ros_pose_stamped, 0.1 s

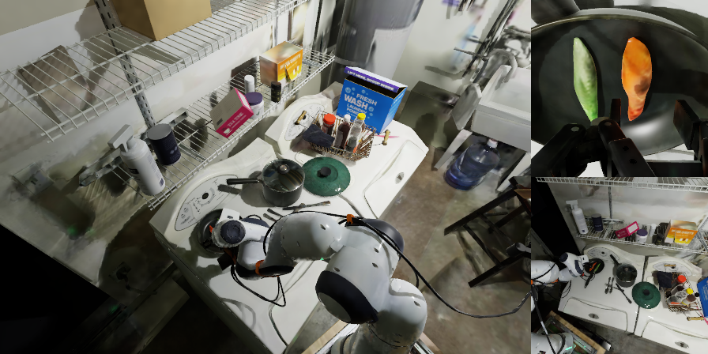R 606 174 56, 49 2 -87, 0 100 2, 44. Camera 92 306 1056, 51 -36 -78, -58 -81 0
pose: {position: {x: 0.6060, y: 0.1738, z: 0.0556}, orientation: {x: 0.003, y: 0.968, z: 0.009, w: 0.253}}
gripper: {position: 0.0436}

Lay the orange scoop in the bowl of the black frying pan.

pose: {position: {x: 0.5771, y: 0.1683, z: 0.1358}, orientation: {x: -0.004, y: 0.970, z: 0.001, w: 0.243}}
gripper: {position: 0.0683}
